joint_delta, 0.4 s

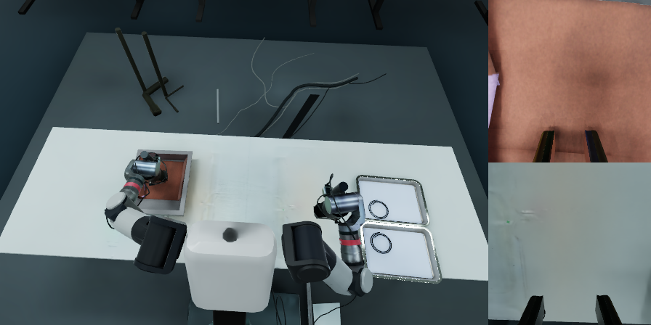R joints -1 -39 -28 -133 -51 108 -79, 217 -380 181, 13 2 -99, 2 -100 -2, 45. L joints -42 57 -27 -59 62 56 83, 410 443 22, 20 2 -98, 8 -100 -1, 24. Camera -166 -33 1343, 47 2 -88, 5 -100 1

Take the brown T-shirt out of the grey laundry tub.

L499494502512503492508501
